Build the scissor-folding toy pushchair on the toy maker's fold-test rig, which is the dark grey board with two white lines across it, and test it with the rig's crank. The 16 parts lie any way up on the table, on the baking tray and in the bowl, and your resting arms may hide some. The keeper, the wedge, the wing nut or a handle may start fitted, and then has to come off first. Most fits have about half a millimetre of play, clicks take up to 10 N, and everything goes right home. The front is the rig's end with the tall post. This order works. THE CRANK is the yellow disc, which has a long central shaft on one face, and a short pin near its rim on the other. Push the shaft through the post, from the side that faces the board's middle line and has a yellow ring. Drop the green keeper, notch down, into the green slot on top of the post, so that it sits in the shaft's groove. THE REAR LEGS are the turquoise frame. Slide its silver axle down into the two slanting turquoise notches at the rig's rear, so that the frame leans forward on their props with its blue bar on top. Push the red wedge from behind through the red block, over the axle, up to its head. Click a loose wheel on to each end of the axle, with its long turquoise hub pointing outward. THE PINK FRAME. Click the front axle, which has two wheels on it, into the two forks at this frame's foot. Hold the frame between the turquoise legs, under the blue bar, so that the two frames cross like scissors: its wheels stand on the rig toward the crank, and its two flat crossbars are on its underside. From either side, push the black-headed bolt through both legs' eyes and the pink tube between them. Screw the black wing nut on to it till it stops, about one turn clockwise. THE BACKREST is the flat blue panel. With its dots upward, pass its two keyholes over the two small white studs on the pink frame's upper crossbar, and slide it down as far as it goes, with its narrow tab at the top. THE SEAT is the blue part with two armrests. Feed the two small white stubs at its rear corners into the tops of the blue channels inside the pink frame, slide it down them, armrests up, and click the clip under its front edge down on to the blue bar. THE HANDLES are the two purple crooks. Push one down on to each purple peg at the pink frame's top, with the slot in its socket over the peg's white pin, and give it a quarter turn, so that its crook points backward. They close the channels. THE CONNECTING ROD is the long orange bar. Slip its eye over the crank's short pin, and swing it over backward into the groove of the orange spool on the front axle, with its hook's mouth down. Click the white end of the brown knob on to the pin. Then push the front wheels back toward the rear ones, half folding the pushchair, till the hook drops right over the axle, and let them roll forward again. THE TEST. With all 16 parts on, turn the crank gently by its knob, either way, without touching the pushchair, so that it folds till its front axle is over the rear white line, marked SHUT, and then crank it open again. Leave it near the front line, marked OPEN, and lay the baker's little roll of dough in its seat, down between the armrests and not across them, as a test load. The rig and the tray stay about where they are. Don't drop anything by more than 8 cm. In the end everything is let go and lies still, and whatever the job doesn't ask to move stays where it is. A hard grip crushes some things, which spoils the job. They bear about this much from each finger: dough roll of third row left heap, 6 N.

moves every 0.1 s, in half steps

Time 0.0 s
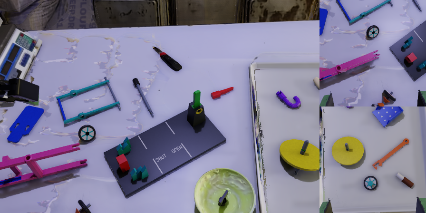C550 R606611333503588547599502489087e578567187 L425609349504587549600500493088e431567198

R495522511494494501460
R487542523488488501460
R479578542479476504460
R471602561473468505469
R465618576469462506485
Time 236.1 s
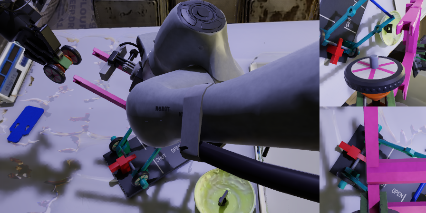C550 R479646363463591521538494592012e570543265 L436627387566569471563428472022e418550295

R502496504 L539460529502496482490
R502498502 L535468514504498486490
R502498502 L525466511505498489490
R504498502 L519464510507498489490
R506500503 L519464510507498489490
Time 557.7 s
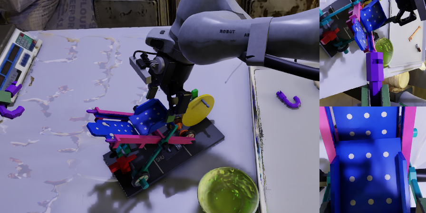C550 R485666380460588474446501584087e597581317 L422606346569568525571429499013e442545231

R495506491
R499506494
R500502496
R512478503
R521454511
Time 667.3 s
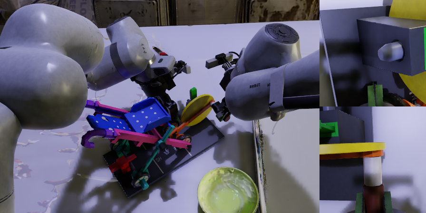C550 R530690394473595515583515554021e590561301 L497702399540586467542451424001e443577326

L466500478
L468498480
L470498480
L470498480
L470498480
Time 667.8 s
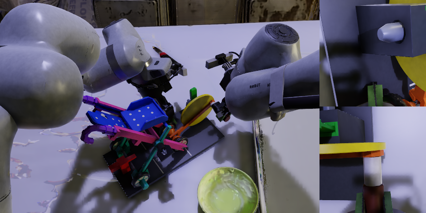C550 R530690394473595515583515554021e590561301 L494703397540586467542451424001e442576325

L474498483
L478498483
L478498483
L478498483
L478498483
L478498483
L478498483
L478498483
L485496488
L493496495
L500496500
L507496505
L515496510
L520496516
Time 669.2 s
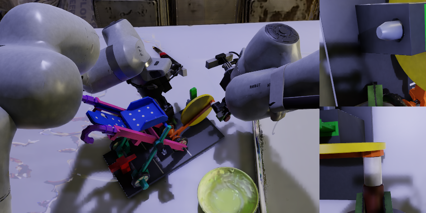C550 R530690394474595515583515554021e590560301 L495703397540586468542452423001e442575325

L528494521
L531494526
L518480538
L501464546
L473446557
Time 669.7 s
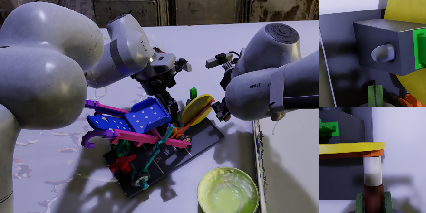C550 R530690394474595515583515554021e590560301 L498699400540586467540451422001e443576326

L452434569
L421426571
L403420569
L392416564
L388412559
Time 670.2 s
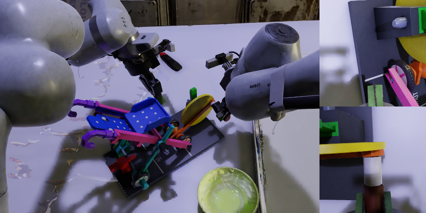C550 R530690394474595515583515554021e590560301 L487689408540585467541451423001e439576326

L397414554
L404418549
L433442536502506498500
L459464525502506498500
L478482518502506498500
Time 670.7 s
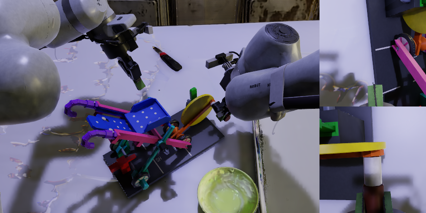C550 R530690394474595515583515554021e590560301 L473677414541585467543450424001e433575326

L486490512500506500500
L486490512500506500500
L488490513500506498500
L490492515502506498500
L490498513
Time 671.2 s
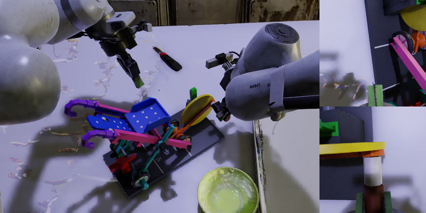C550 R530690394474595515583515554021e590560301 L472675415540585466541451423001e433576326

L493504509
L497506506
L500504502
hold
hold
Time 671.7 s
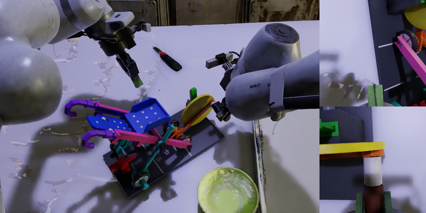C550 R530690394474595515583515554021e590560301 L471676416540585466540450423001e433577327

L500496498
L500496498
L500496498
L500498498
L500498498
L500498498
L500498496
L502498496
L502498496
L500498498
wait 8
R502510500
R504520498
R504530498
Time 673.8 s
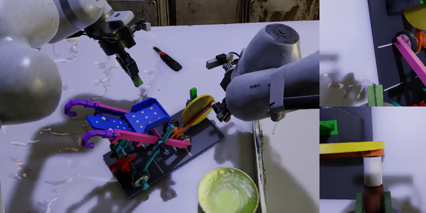C550 R530691393474595514583515553021e590561301 L471676416540585466540450423001e433577327

R502538498
R498542496
R495546493
R491546491
R487546488500496496490
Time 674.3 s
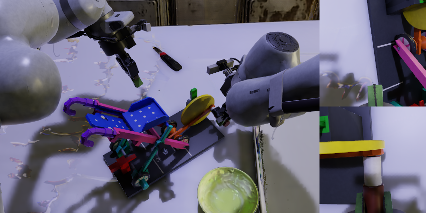C550 R530695393472595514584517552021e591563303 L471676416540585466540450423001e433577327

R482544486
R478540483
R474538481
R470536478
R467532476
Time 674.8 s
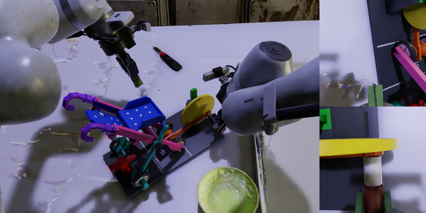C550 R528700391472595513584517552021e589565306 L471676416540585466540450423001e433577327

R463530475
R461524475
R461518475
R464512478
R466508480504496498490
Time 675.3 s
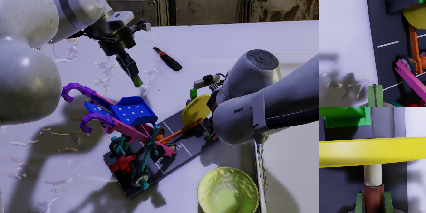C550 R520704387472595512583518553021e585566307 L471676416540585466540450423001e433577327

R470502482506498499490
R472500483506498497490
R470494480506498497490
R466490478506496497490
R465482476506496497490
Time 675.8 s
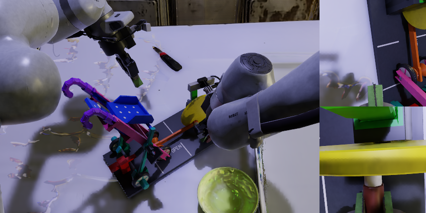C550 R516703385472595512583518552021e583566307 L471676416540585466540450423001e433577327

R465478476506496497490
R464472478506496497490
R466466478506498497490
R470462482506498497490
R474456483506498497490
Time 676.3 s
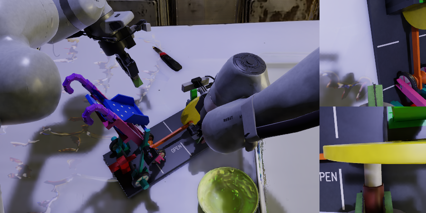C550 R513700382472595513583517552021e581563304 L471676416540585466540450423001e433577327

R479454487504498496490
R485450490504498496490
R491458493
R495468495
R496476496
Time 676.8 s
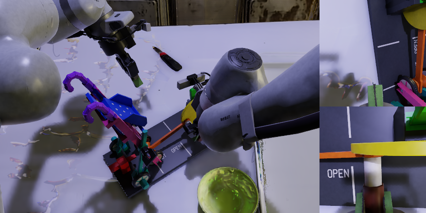C550 R511695381473595513583516553021e580561301 L471676416540585466540451423001e433577327

R498482498
R498484498
R498484498
R498484498
R498486498
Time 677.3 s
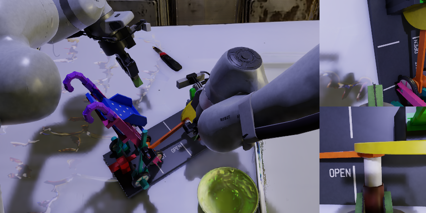C550 R510694381473595514583515554021e580560300 L471676416540585466540451423001e433577327

R500492498
hold
hold
R500506500
R500506500
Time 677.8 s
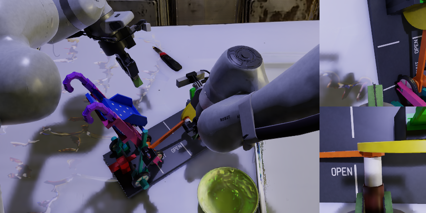C550 R511693381474595515583515553021e580559299 L471676416540585466540451423001e433577327

R500506500
R500506500
R500504500
R498504502
R498504502
R498504502
R498504502
R498504502
R498502502
R498502502
R498502504
R498502504
R498512500
R500522498
R504530500
R508536503
R511536505
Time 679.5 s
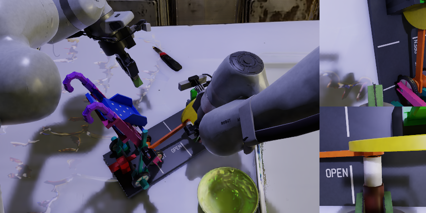C550 R511697381473595515584516552021e580561301 L471676416540585466540451423001e433577327

R515534508
R521532511498496496490
R527530513498494496490
R530530516498494496490
R534528520500492496490
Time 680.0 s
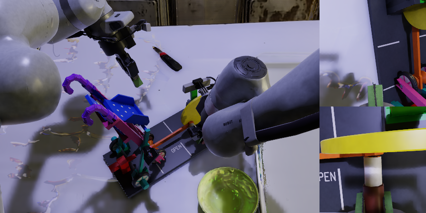C550 R514701382472595515584517551021e580563304 L471676416540585466540451423001e433577327

R538524523500492496490
R540520523500492496490
R541514525500494496490
R543510527500494496490
R543504527500494496490
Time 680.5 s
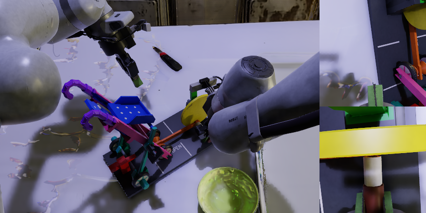C550 R518704385473595515585516551021e582565306 L471676416540585466540451423001e433577327

R543500529500492496490
R543494529500492496490
R543490529500492496490
R539484527500494496490
R537480527500494498490
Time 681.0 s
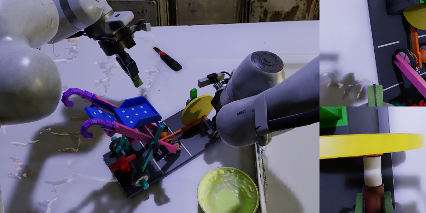C550 R524703389473595516585515551021e585566306 L471676416540585466540451423001e433577327

R533476524500492498490
R535470524500494498490
R533464524500494496490
R531460524500494496490
R530454522500494496490
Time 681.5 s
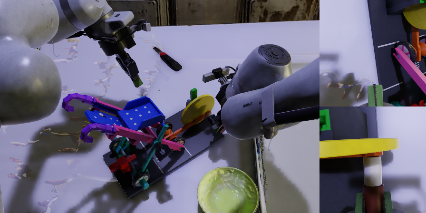C550 R528701392473595516584516551021e588565306 L471676416540585466540451423001e433577327

R528448521500494496490
R524444517500494496490
R518440514500494498490
R511440509500494498490
R505440505500494498490
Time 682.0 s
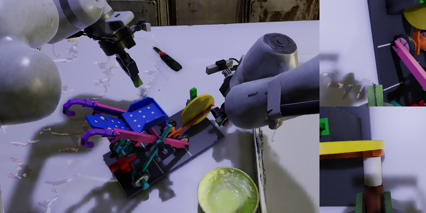C550 R530695393473595516584515551021e590563303 L471676416540585466540451423001e433577327

R504450504500494498490
R502460502500494498490
R502470502500494500490
R502476502500494500490
R502478502500494500490
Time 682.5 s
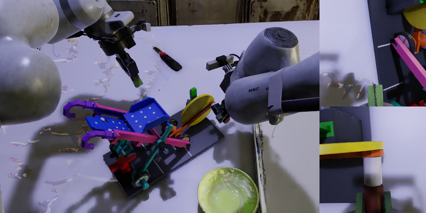C550 R530692394474595516584515552021e590561301 L471676416540585466540451423001e433577327

R502478500500494500490
R502480500
R502484500
R502492500
hold
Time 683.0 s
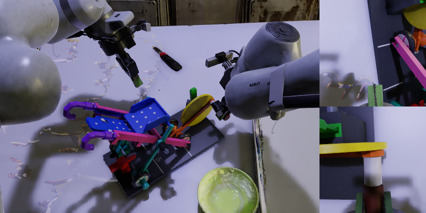C550 R530689394473595515583515554021e590560300 L471676416540585466540451423001e433577327

R504504500
R504504500
R504504500
R504504500
R504504502
R504504502
R502504502
R502504502
R502504502
R502504502
R502504502
R502504502
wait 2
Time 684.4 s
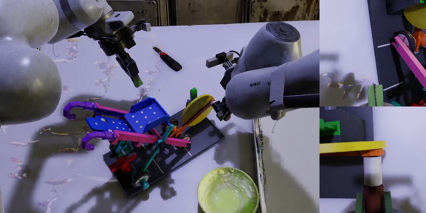C550 R530689393473595515583515554021e590560300 L471676416540585466540451423001e433577327

hold
hold
hold
R500500504500500500519
R500500504500500500519
R500500504500500500519
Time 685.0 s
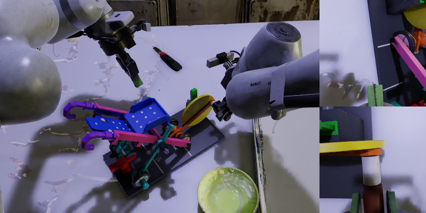C550 R531689394474595515583515553035e590560300 L471676416540585466540451423001e433577327

R496498502500500500510
R490500497
R488500497
R490500497
R494500497
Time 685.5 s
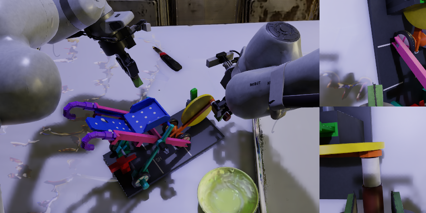C550 R531689394474595515583515554040e590560300 L471676416540585466540451423001e433577327

hold
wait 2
R507478495
R513456491
R544436499498502498510
R580424505498502496510
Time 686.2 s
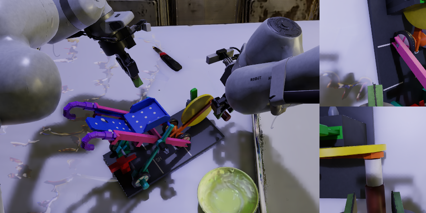C550 R531685395473595514583516553045e591559299 L471676416540585466540451423001e433577327

R622434524499506492509
R645452537499508490500
R652470544497508488500
R651484550497508490500
R647494554497508490500
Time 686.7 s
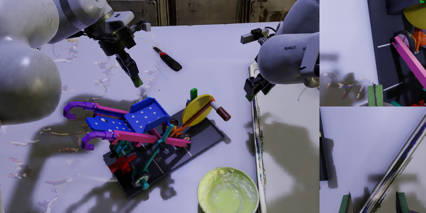C550 R557678403479597514587512548049e596557295 L471676416540585466540451423001e433577327

R644500557497506490500
R640514561497506490500
R639524565497506488500
R639534565497506488500
R637540567497504488500
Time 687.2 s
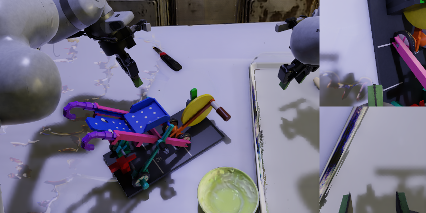C550 R582680413485598514590508542049e602562299 L471676416540585466540451423001e433577327

R635544566497504490500
R633548566497504490500
R633550566497506490500
R633550566497506488500
R621546563497504488500
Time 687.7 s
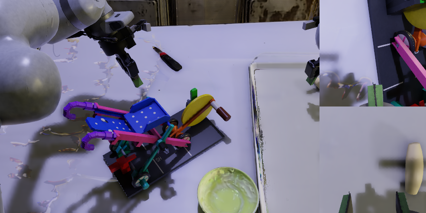C550 R606688423491599512593504537049e609573307 L471676416540585466540451423001e433577327

R612542560497504488500
R575528543499500490500
R543516529499498492500
R520504518501496494500
R511496509499496494500
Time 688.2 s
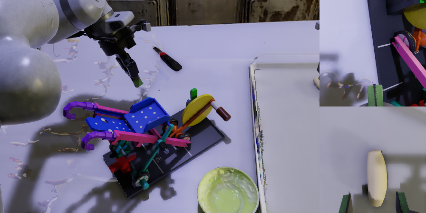C550 R616694429492599512594503535049e612582312 L471676416540585466540451423001e433577327

R509494505499496492500
R512494503499498492500
R510498501501498494500
R508500499
R506500499
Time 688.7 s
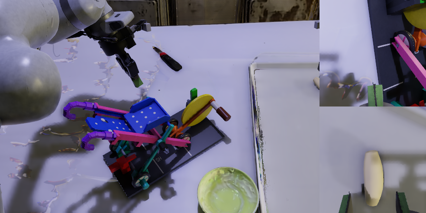C550 R617693430495599512593500537049e612582313 L471676416540585466540451423001e433577327

R504500498
hold
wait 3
R496524502
R494546501
R491566505502504500492
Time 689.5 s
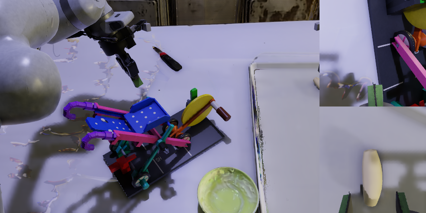C550 R618695430495599511593500537049e612583313 L471676416540585466540451423001e433577327

R491578507502504500492
R493576511502504500493
R494566513
R498542516
R500522516
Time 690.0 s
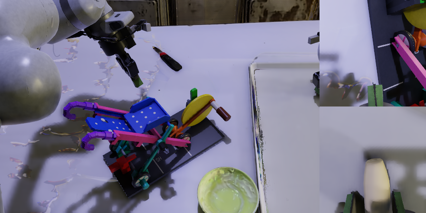C550 R616707429495599511593501537041e612589316 L471676416540585466540451423001e433577327

R500508514
R501502512
R501500508
R499504506
R500504502
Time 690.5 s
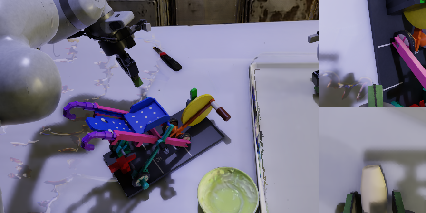C550 R616707431495599512593500536041e612590317 L471676416540585466540451423001e433577327

R500504500
hold
hold
hold
hold
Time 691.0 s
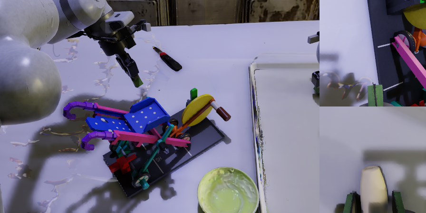C550 R617708431495599512593500536041e612590317 L471676416540585466540451423001e433577327

R500500500500500500481
R500500500500500500481
R500500500500500500482
hold
hold
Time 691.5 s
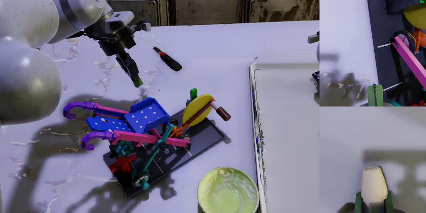C550 R617708431495599512593500536022e612590317 L471676416540585466540451423001e433577327

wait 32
R500488500
R500476500
R500464498
R498454498
R497458494
R497466490
R496476485
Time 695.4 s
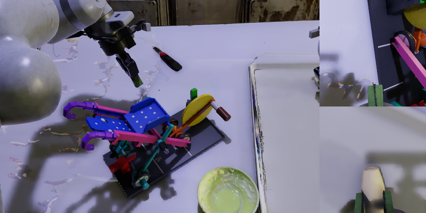C550 R617704433496599514593498536022e611589316 L471676416540585466540451423001e433577327

R496484483
R496486483
R496486485
R495488487
R497494490
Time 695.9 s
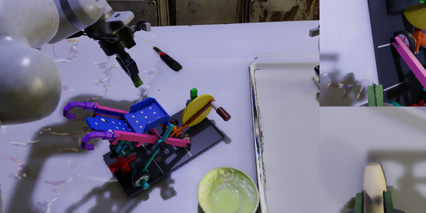C550 R617702432496599512593499536022e611588316 L471676416540585466540451423001e433577327

R497498492
R497502492
R498502496
hold
hold
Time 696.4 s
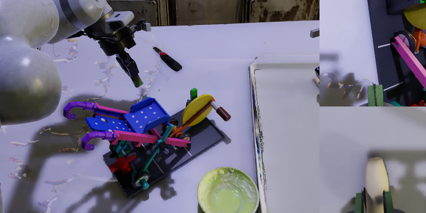C550 R617702431496599512594500535022e612587315 L471676416540585466540451423001e433577327

R498500504
R498500504
hold
hold
hold
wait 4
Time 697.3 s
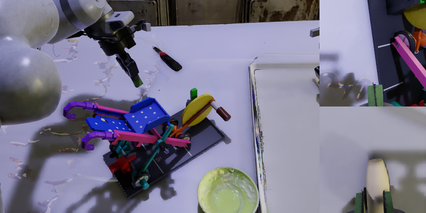C550 R616702431495599512594500535022e612587315 L471676416540585466540451423001e433577327

hold
hold
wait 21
R500500500500500500519
R500500500500500500519
R502500500500500500518
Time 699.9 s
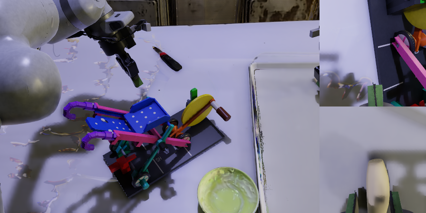C550 R616702431495599512593500536039e611587315 L471676416540585466540451423001e433577327

R500500500500500500505
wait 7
R504506502
R508514503500504500500
R510520503
R507526505
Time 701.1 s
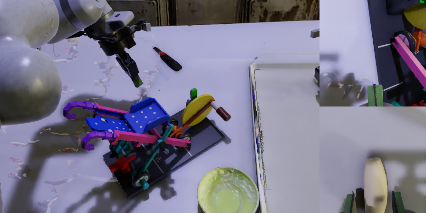C550 R617703431496599512594500535042e612587315 L471676416540585466540451423001e433577327

R503528506
R501528508
R499528510
R501526510
R501520512
